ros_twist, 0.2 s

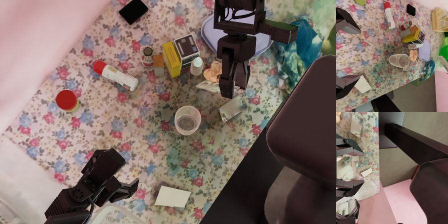R 223 -93 269, -48 64 -59, 20 74 64, 56. L 334 201 180, -8 -61 -79, -99 14 0, 89. Camera 205 189 1199, 12 -16 -98, -81 -59 0

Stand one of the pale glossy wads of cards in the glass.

right_twist: {linear: {x: 0.024, y: 0.033, z: 0.038}, angular: {x: 0.21, y: 0.48, z: -0.46}}
right_gripper: {position: 0.049}
left_twist: {linear: {x: 0.000, y: 0.000, z: 0.000}, angular: {x: 0.00, y: 0.00, z: 0.00}}
left_gripper: {position: 0.090}
